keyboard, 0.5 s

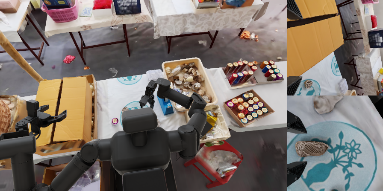R -13 1238 580, -14 95 -26, -89 -1 46, 61. L -498 864 415, 22 59 77, 96 2 -28, 108. Camera 1288, -2 87 49, 100 2 0

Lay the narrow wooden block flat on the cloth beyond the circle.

R> a4 f25 s8 x38
